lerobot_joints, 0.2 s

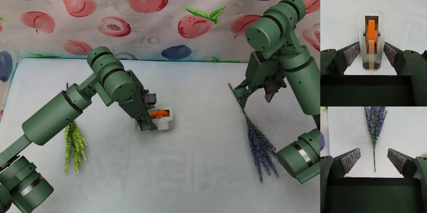R joints 157 -105 66 66 22 -135 29, 458 -280 121, -7 -5 -100, -16 99 -4, 70. L joints -135 -105 144 -73 -37 94 27, 467 21 51, 1 -30 -95, -100 0 -1, 57. Camera 59 38 921, 46 -5 -89, -10 -99 0
{"right_j1.pos": 156.6, "right_j2.pos": -104.9, "right_j3.pos": 65.5, "right_j4.pos": 65.6, "right_j5.pos": 22.2, "right_j6.pos": -134.5, "right_j7.pos": 28.9, "right_grip.pos": 82, "left_j1.pos": -134.6, "left_j2.pos": -105.3, "left_j3.pos": 144.4, "left_j4.pos": -72.8, "left_j5.pos": -37.2, "left_j6.pos": 93.8, "left_j7.pos": 27.0, "left_grip.pos": 67}

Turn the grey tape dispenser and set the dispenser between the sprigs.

{"right_j1.pos": 156.6, "right_j2.pos": -104.9, "right_j3.pos": 65.5, "right_j4.pos": 65.6, "right_j5.pos": 22.2, "right_j6.pos": -134.5, "right_j7.pos": 28.9, "right_grip.pos": 84, "left_j1.pos": -135.1, "left_j2.pos": -105.3, "left_j3.pos": 145.0, "left_j4.pos": -72.5, "left_j5.pos": -39.1, "left_j6.pos": 94.7, "left_j7.pos": 31.8, "left_grip.pos": 19}
